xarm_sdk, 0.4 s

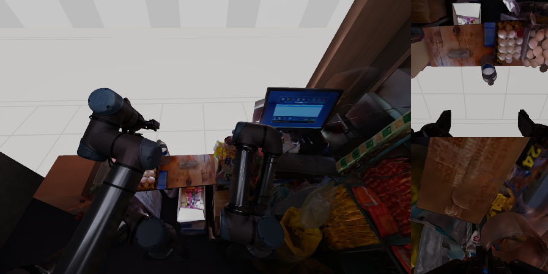R 319 -293 80, 28 -51 -81, 91 41 6, 7. L 380 293 614, 48 -2 -88, 0 100 -2, 87. Camera -118 37 1161, 64 -2 -77, -2 -100 1
right.set_servo_cartesian([318.7, -292.9, 79.9, 175.6, 35.6, 111.6])
right.set_gripper_position(64)
left.set_servo_cartesian([379.9, 292.9, 614.2, -178.7, 28.5, -179.4])
left.set_gripper_position(848)

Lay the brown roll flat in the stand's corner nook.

right.set_servo_cartesian([341.7, -313.8, 78.5, 179.3, 25.6, 127.1])
right.set_gripper_position(0)
